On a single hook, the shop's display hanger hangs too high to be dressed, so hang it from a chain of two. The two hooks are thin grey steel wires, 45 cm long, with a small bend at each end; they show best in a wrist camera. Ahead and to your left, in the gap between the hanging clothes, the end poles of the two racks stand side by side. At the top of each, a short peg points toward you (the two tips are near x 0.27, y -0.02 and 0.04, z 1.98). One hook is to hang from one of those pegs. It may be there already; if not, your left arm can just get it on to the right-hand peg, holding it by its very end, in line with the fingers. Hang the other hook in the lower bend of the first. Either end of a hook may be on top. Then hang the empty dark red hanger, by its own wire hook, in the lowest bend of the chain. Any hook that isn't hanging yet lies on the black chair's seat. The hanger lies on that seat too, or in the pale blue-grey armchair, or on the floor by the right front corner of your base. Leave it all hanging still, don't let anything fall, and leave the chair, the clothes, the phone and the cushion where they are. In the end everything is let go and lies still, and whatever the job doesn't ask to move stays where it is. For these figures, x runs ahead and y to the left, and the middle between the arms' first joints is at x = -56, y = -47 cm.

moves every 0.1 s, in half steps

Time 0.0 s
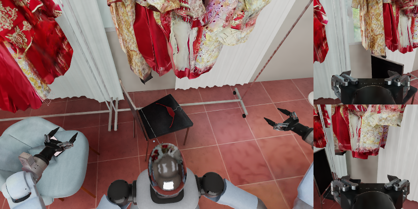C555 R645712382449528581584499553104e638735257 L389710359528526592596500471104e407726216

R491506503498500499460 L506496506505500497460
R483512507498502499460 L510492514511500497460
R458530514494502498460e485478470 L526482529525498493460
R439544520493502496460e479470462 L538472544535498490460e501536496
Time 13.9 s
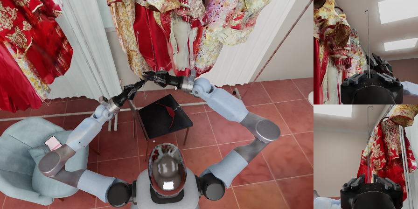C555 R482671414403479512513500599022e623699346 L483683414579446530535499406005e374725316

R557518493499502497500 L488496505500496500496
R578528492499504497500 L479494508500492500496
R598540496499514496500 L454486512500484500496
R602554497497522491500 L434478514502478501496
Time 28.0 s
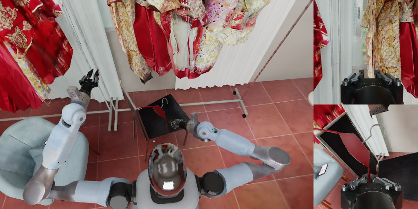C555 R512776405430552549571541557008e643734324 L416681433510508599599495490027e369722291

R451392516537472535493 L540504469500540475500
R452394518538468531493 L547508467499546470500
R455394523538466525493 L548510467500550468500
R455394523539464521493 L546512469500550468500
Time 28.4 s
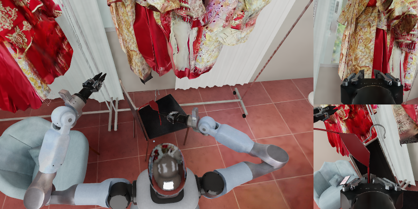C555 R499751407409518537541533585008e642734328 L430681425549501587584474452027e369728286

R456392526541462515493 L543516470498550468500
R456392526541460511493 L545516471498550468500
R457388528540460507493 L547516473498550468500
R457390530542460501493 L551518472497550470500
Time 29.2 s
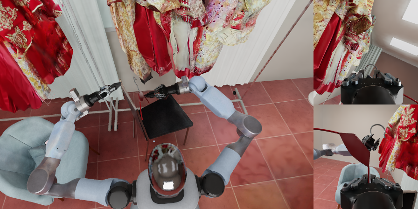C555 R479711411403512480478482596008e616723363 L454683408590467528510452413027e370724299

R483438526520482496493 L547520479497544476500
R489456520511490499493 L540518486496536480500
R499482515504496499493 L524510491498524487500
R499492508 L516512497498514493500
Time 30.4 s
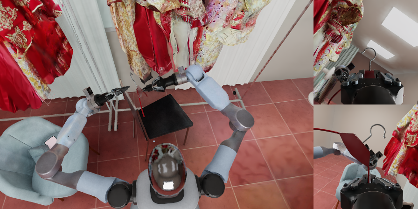C555 R477704414405515474471475592008e607718369 L462686404589454506480451415027e373721312

hold
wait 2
L506494500
L513490500
L530482497502498501500
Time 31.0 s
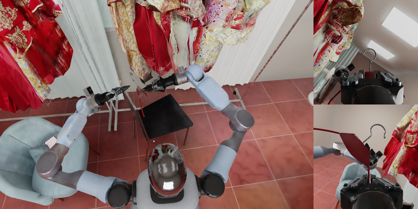C555 R477704414405515474471475592008e607718369 L464685405589454507481451415027e373720313

L542474495
L547468490
L547470492501502503500
L538476493
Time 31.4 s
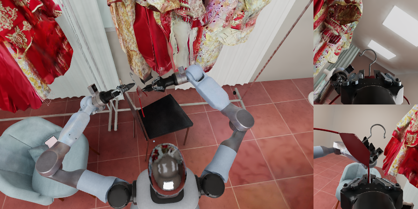C555 R477704414405515474471475592008e607718369 L472680405589455507482451414027e374719314

L525482493
L511492497502500501473
L505498497502500501473
L503500497502500501482
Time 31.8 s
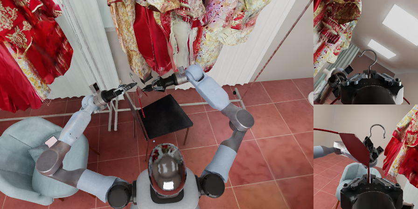C555 R477704414405515474471475592008e607718369 L474678405589455507482452414007e375718315

L501498496501500498494
L501498496500500500494
L501498496500500500494
hold
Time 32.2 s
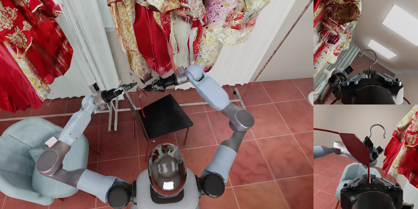C555 R477704414405515474471475592008e607718369 L474678405589455507483452414007e375718315

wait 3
R499500502500500500515
R499500502500500500515
R499500502500500500513
L499502504
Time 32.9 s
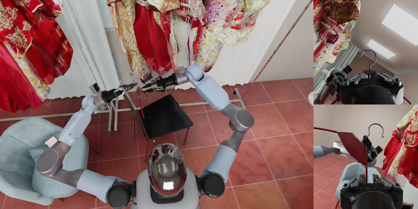C555 R477704414405515474471475592021e607718369 L474678404589455506482452414007e374718315

L498502506
L498502506
L498502506
R518498504 L499502504
R535494507
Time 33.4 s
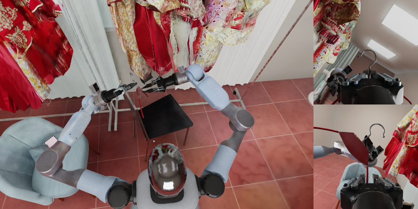C555 R479704414405516474470475592022e609718367 L474678404589455507482453414007e374718314

R571484515497510503500 L492504506499496502494
R592476515496518507500 L484504510501490504494
R604468502489536515500 L463504517503476509494
R600462484482548522500 L446504523506466514494
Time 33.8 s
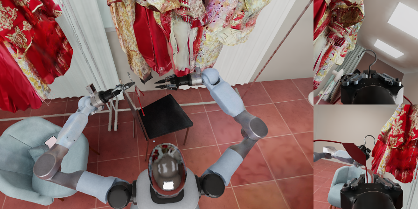C555 R499698419400506494493480598022e624721354 L470680408590460517496452412007e373719309

R601468467482550522500 L428504527506454519494
R594472463482548522500 L420504533508448521494
R583474466484542518500 L416502532509446524494
R569480470487538515500 L418502532509446524494
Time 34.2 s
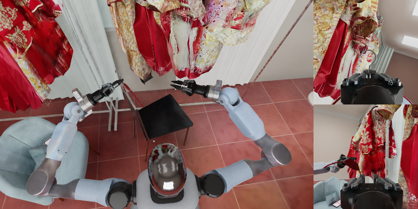C555 R519692416405492530531495595022e642728327 L453683417583474550537459417007e369725294

R542484476493524510500 L417498528512446523494
R524490478496514507500 L419500529511446525494
R507494490497506503500 L421500529509448524494
R501496492 L421500529509448524494
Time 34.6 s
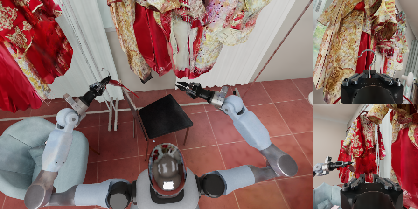C555 R524690414409489540540500592022e645731317 L435685425560484578574473438007e369730285

R497496495 L423504536508448521494
R497496495 L428504542508448521494
R497496495 L435508552506450521494
L439510560502454520494
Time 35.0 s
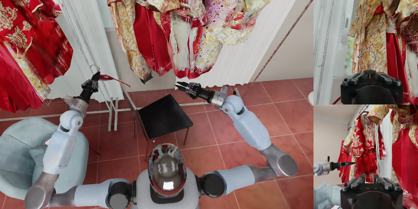C555 R524690414409489539540500592022e645731317 L418686436528488595595489471007e369730286

L445520573499456516494
L442526582499454515494
L445530593498454514494
L448532603496456511494
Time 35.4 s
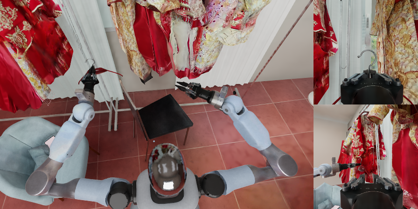C555 R524690413409489539540500592022e645731317 L405690453495489599600499504007e371720300

L451532612496458507494e531454619
L449536620494458506494e544462632
L451536627494458504494
L449534631495458503494
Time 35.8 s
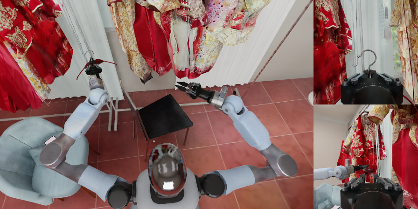C555 R524690413409489539540500592022e645731317 L396696477467492594594503534007e382712326

L447536630493460502494
L444536627493458502494
L447528607495464503494
L455526588497470503494
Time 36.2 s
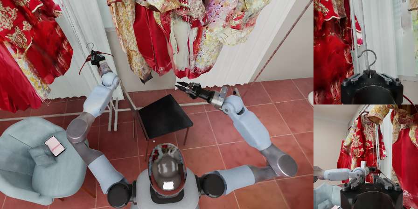C555 R524690413409489539540500592022e645731317 L389702501445494583583506556007e402710351

L457518555497476501494
L472514533497484501494
L481504513500492500494
L489502503
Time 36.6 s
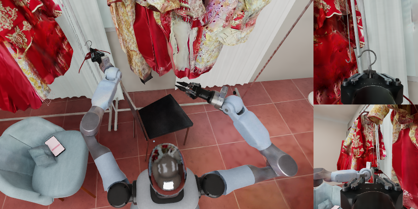C555 R524690413409489539540500592022e645731317 L385704507437495578577507563007e413712360

L496502501
hold
hold
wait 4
L490498505
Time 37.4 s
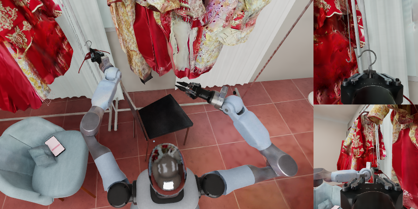C555 R524690413409489539540500592022e645731317 L384704507437495578577507563007e413712361

L477496512
L460496508
L450496505
L451498484
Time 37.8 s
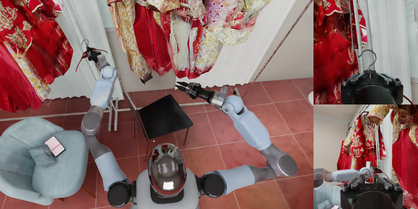C555 R524690413409489539540500592022e645731317 L378703509438495578578507562007e413713360

L451500463
L462500456
L477498461
L498510474
